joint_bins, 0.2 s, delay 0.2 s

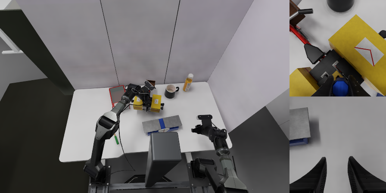R joints -8 52 -30 5 43 -14, 213 -325 178, 52 2 -85, 3 -100 0, 28. L joints -33 127 -118 -11 60 28, 449 -12 169, 26 -38 -89, -83 -56 0, 17. Camera -127 34 1072, 55 -3 -84, -5 -100 0

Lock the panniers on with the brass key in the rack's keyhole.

128 128 128 128 128 128 72 127 133 121 131 132 125 0
